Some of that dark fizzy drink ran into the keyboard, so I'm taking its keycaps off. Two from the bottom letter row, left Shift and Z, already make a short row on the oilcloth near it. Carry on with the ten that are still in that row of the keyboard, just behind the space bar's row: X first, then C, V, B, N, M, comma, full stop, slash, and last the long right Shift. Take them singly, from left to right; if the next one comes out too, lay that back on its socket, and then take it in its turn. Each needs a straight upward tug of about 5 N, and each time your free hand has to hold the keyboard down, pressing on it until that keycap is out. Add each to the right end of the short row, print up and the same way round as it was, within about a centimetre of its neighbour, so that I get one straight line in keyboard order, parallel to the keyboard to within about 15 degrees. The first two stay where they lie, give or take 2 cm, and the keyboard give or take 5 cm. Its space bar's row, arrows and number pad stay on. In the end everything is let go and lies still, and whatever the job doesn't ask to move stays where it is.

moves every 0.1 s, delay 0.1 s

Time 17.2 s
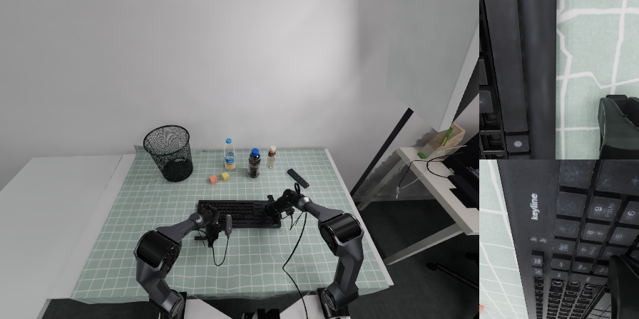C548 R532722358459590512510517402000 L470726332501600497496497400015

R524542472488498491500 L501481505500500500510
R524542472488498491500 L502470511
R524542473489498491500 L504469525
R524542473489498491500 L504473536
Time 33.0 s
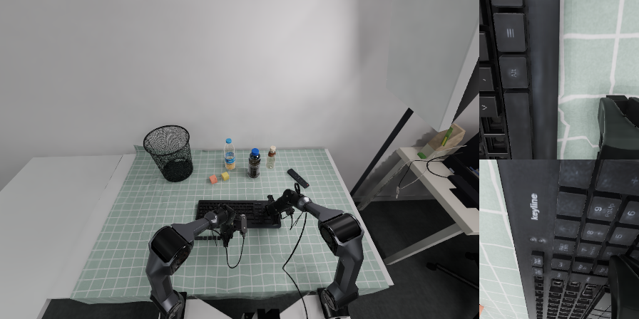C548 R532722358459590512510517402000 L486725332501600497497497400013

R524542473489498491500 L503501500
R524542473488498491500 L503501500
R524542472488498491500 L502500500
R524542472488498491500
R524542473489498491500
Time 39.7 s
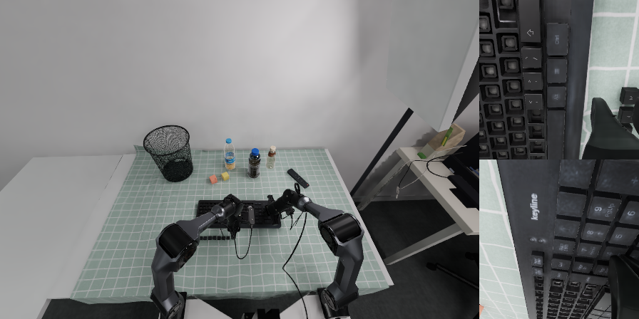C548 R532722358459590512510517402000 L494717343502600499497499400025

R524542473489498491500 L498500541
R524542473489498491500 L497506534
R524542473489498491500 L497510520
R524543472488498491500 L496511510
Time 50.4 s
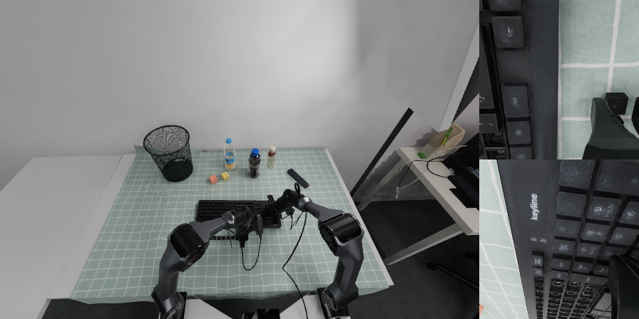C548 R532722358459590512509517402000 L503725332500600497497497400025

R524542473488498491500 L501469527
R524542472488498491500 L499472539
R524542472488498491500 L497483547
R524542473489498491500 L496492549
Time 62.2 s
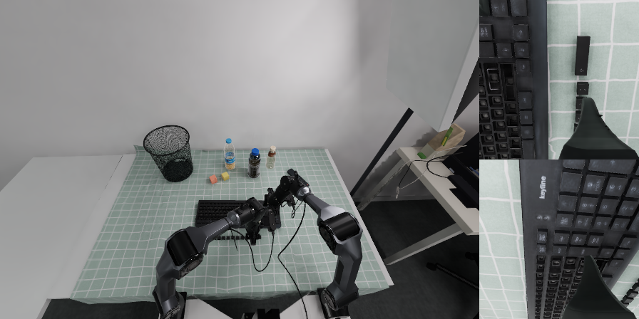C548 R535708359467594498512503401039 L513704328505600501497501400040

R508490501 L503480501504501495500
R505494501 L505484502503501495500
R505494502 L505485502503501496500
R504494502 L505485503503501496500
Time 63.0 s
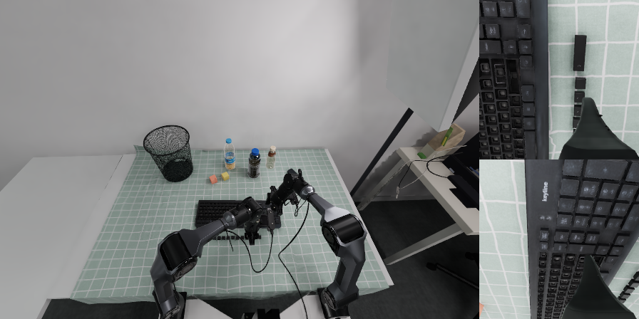C548 R536706359467594499512504401039 L513700328508600504497504400040

L502497501
hold
hold
hold
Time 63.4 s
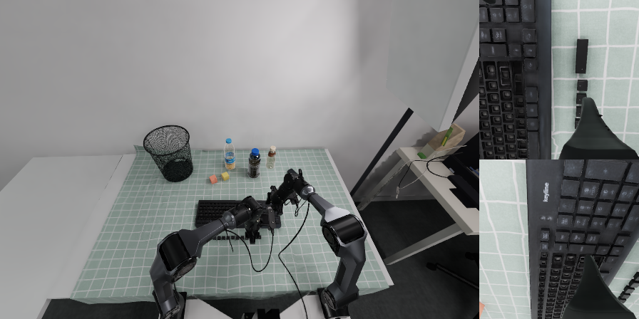C548 R537706359467594500512504401039 L514699328509599504497505400040

R507499500 L503501502500500500487
R513498499 L506501505501500499487
R525496498 L512509509500500500493
R532495497 L516518512499500502500
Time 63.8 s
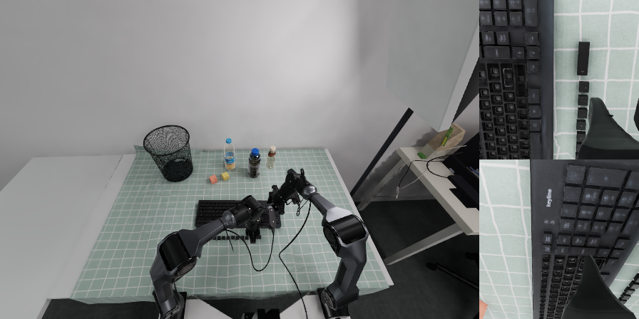C548 R539705360467594501512505401039 L515698329510599505496505400028

R532496496 L514533511497500504500
R528496496 L511542509495500506500
R518498496 L507548506495500506500
R511499496 L505550505496499505500
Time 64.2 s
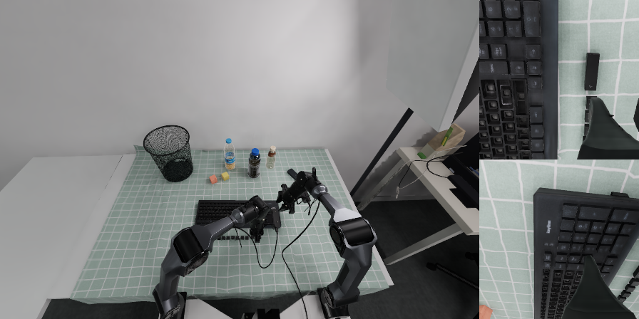C548 R550703360468595501512505401039 L518708331505600501496501400028

R504500496 L503543504498499503500
R501501496 L501538503498499503500
R499501497 L499530502
R498501497 L498525502
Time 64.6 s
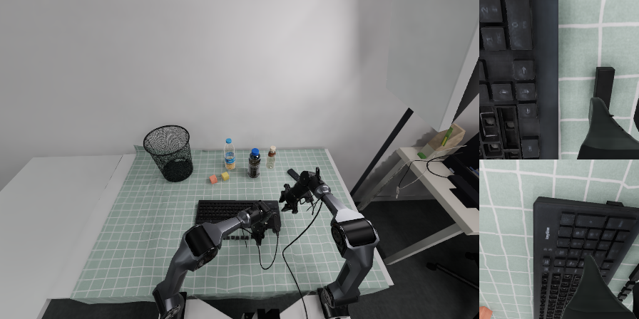C548 R552703360468595501512505401039 L520721332501600498495498400028

R498500497 L498519502
R498500497 L498516502
R498500498 L498512502
R498500499 L497510501
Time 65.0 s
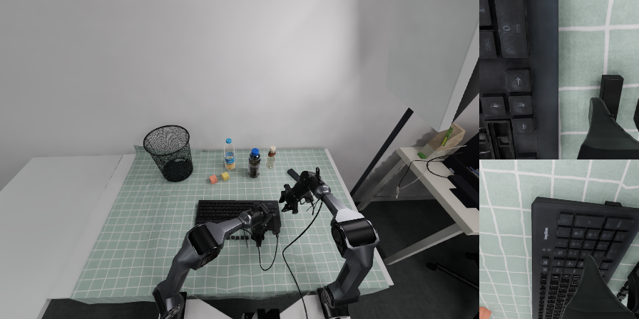C548 R552703359468595500512504401039 L520724332501600498495498400028

L497508501
L497508501
L497508501
L497508501
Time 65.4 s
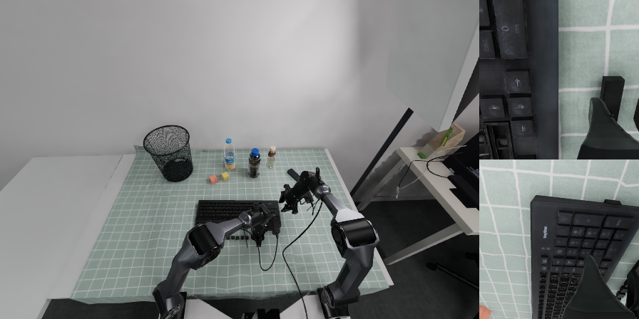C548 R552703359467594500512504401039 L520724332501600498495498400028

L497506501
L498504501
L499502501
hold
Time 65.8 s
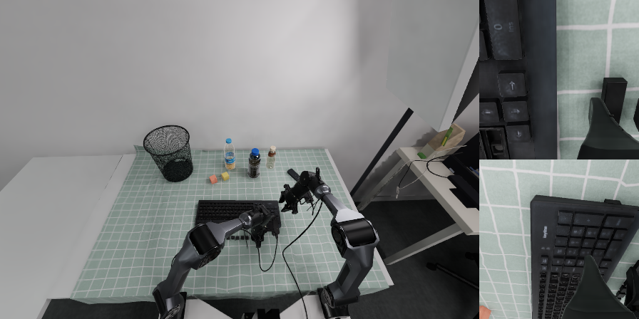C548 R552703359467594500512504401039 L520726332500600497495497400028

hold
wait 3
L500500500500500500473
L500500500500500500473
L500500500500500500487
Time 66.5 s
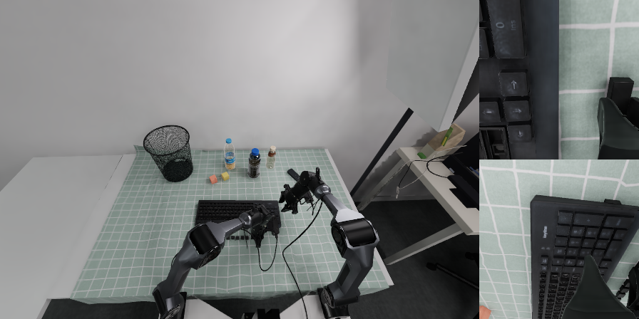C548 R552703359467594500512504401039 L519726332500600497496497400013

L500500500500500500488
L500500500500500500488
L499499500
L498498499
L496498499
L495499499
L495499499
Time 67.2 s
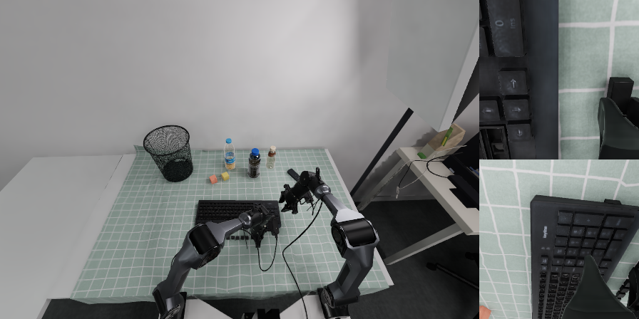C548 R552703359467594500512504401039 L519726332500600497496497400013

L497500500
L498500500
L498499499
L498499499
L498500500
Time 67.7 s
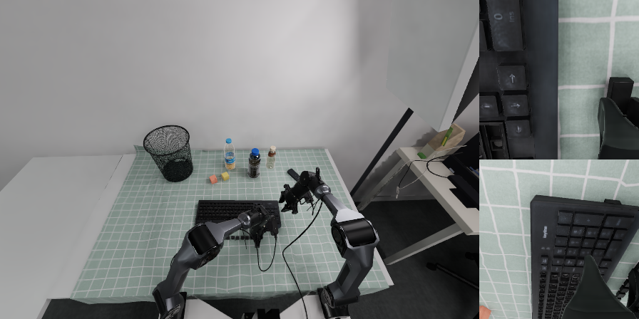C548 R552703359467594500512504401039 L518726332500600497496497400013

hold
hold
L499495500500500500528
L499492499500500500528
L499479499500500500521
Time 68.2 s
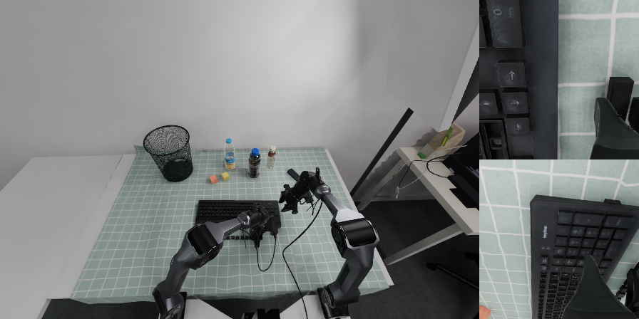C548 R552703359467594500512504401039 L518726332500600497496497400037

L499467498
L495452495502500498500
L493442493503500496500
L491445492504501494500
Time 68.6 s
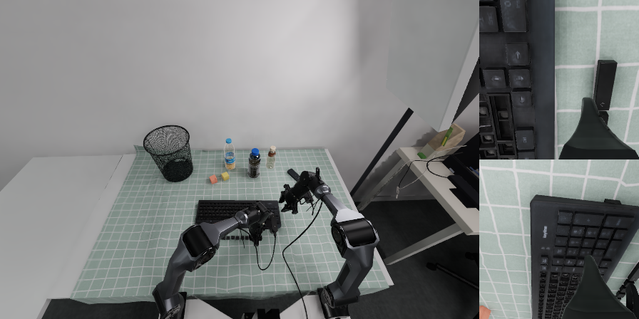C548 R552703359467594500512504401039 L516714331502600499497499400040

L490452491504501494500
L491466491504501495500
L492476491503501497500
L495486494
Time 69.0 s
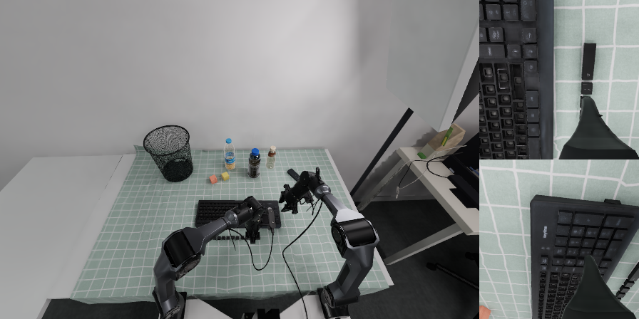C548 R552703359467594500512504401039 L513702329508600503497503400040

L499492496
L500495498
L500496498
L500496498
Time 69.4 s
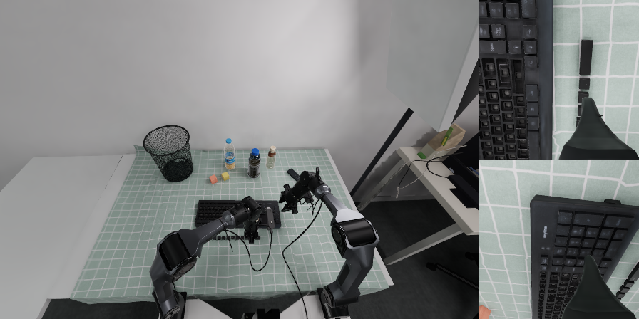C548 R552703359467594500512504401039 L513700329509600504497504400040

L500496498
L501497498
L502497499
L502498499
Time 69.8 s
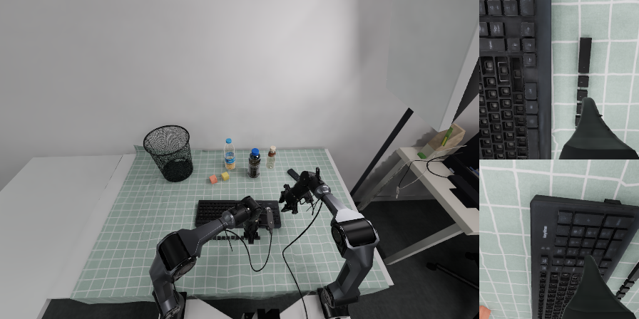C548 R552703359467594500512504401039 L512700328508600504497504400040

L502498500
L502498500
L501498501
hold
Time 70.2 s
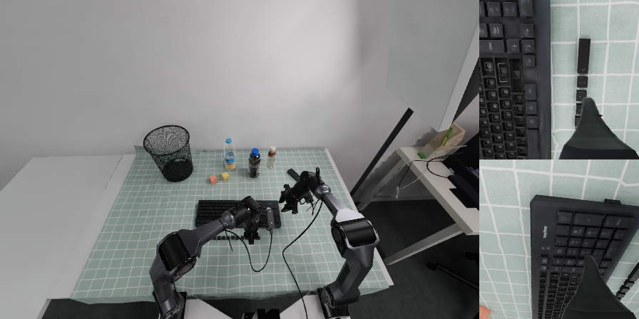C548 R552703359467594500512504401039 L512700328508600504496504400040

hold
hold
hold
hold
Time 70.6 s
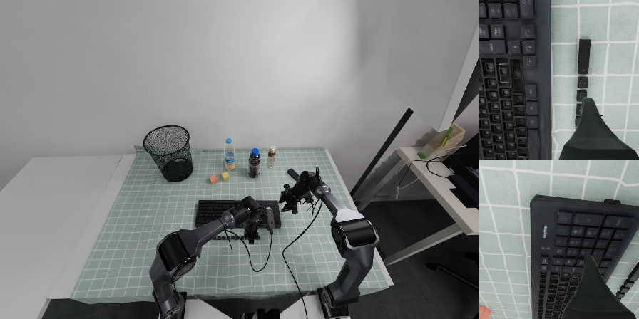C548 R552703359467594500512504401039 L513700328508600504496504400040

hold
hold
hold
hold
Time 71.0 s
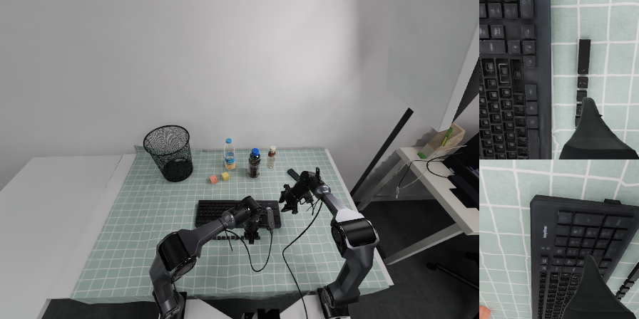C548 R552703359467594500512504401039 L513699328508600504496504400040

hold
hold
hold
hold
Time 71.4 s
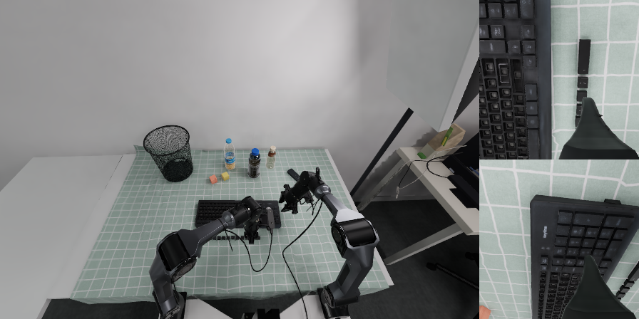C548 R552703359467594500512504401039 L513699328508600504496504400040

done
